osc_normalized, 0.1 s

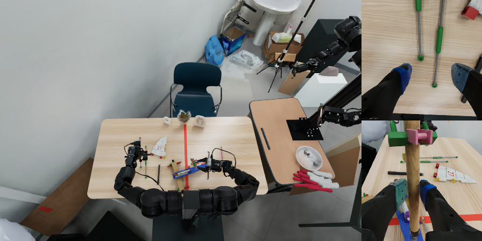R 245 -62 179, 14 99 -10, 99 -13 8, 13. L 320 292 93, 10 1 -99, 7 -100 0, 49. Camera -97 46 1329, 49 -3 -87, -4 -100 1

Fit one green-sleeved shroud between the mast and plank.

[-0.005, 0.000, -0.016, 0.016, 0.000, 0.016, 1.00, 0.000, 0.000, 0.000, 0.000, 0.000, 0.000, -0.06]
